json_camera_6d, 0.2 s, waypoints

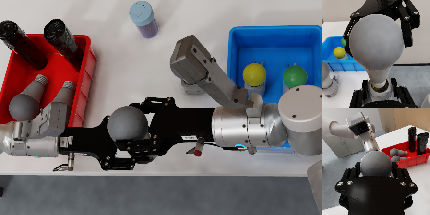R -46 28 696, -89 4 45, 26 -78 57, 60. L -32 63 783, 99 6 11, -1 93 -36, 46. Camera 870, -21 -35 -91
{"right": {"position": [-0.046, 0.028, 0.696], "rotation": [-0.370, -0.628, -0.685, 0.257, -0.778, 0.574], "gripper": 0.060}, "left": {"position": [-0.032, 0.063, 0.783], "rotation": [0.128, -0.355, -0.926, -0.014, 0.933, -0.360], "gripper": 0.046}}

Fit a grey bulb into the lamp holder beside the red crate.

{"right": {"position": [-0.045, 0.033, 0.704], "rotation": [-0.370, -0.632, -0.681, 0.255, -0.774, 0.579], "gripper": 0.020}, "left": {"position": [-0.032, 0.063, 0.783], "rotation": [0.128, -0.355, -0.926, -0.014, 0.933, -0.360], "gripper": 0.000}}
